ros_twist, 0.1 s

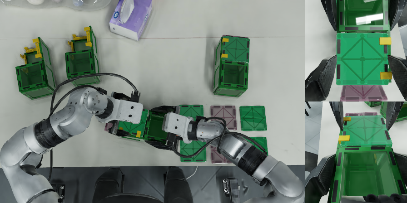R 246 -14 79, 14 90 -42, 99 -14 1, 81. L 257 41 94, -8 -52 -85, -99 16 -1, 70. Camera 123 -20 860, 24 1 -97, 4 -100 0

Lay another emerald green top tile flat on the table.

right_twist: {linear: {x: 0.000, y: 0.000, z: 0.000}, angular: {x: 0.00, y: 0.00, z: -0.05}}
right_gripper: {position: 0.066}
left_twist: {linear: {x: 0.044, y: -0.011, z: 0.006}, angular: {x: -0.02, y: -0.02, z: -0.06}}
left_gripper: {position: 0.060}
